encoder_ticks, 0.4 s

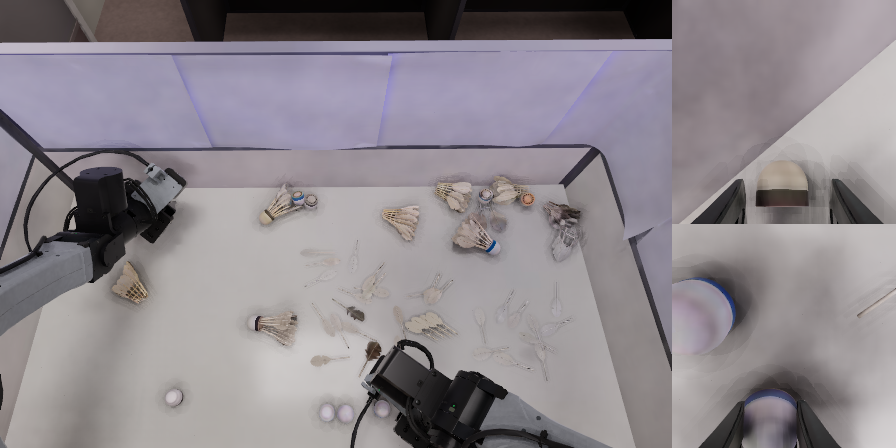R joints 54 96 52 -43 -1 0, 161 -143 15, 2 5 -100, 82 -58 -1, 25. L joints -4 123 74 7 3 38, 545 319 31, 73 -11 -68, -51 -75 -43, 40. Camera 142 -10 763, 43 -1 -90, -1 -100 0
2663,3139,2642,1555,2037,2042,25,1997,3444,2886,2123,2085,2484,40

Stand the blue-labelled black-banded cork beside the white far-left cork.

2663,3139,2642,1555,2037,2042,19,1995,3471,2903,2142,2067,2476,40
